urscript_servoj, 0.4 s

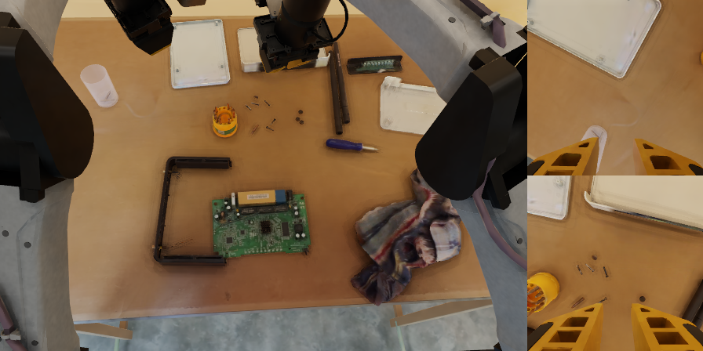R joints 29 144 144 -75 0 11, 472 -8 104, 22 12 -97, 31 -95 -5, 19. L joints -9 139 143 -84 0 50, 494 195 140, 17 -2 -99, -84 -52 -14, 22. Camera 43 53 562, 44 -4 -90, -5 -100 2
servoj([0.5058, 2.5180, 2.5066, -1.3091, 0.0038, 0.1964]) # right
rq_move(204) # right
servoj([-0.1511, 2.4206, 2.4879, -1.4695, -0.0011, 0.8699]) # left
rq_move(194) # left

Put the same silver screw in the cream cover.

servoj([0.5238, 2.5627, 2.3049, -1.1094, -0.0402, -0.2745]) # right
rq_move(203) # right
servoj([-0.1510, 2.4224, 2.4848, -1.4675, -0.0008, 0.8725]) # left
rq_move(191) # left
